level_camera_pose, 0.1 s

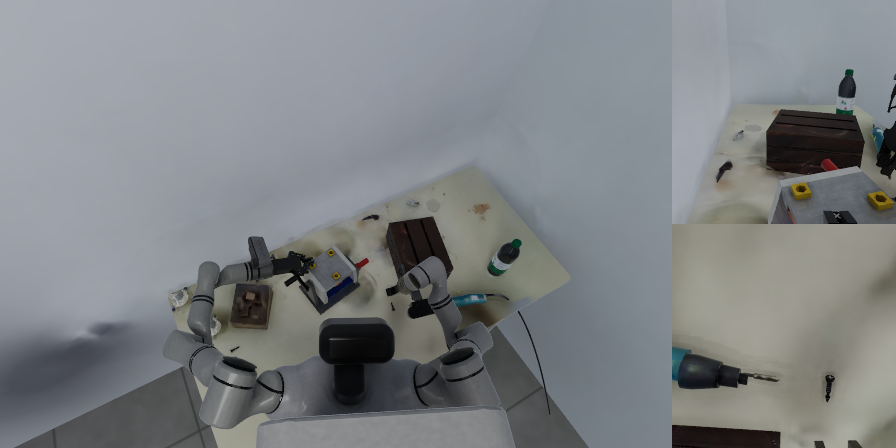R 222 1207 512, -7 97 25, -96 0 -27, 23. L -66 1108 573, 87 35 35, 38 -2 -92, 8. Camera 1287, 1 84 54, 100 -2 0
R556802378493597525404500473023 L483777393587535535538498408008

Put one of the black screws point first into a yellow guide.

R556802378493597525404500473022 L483778393587535535538498408000
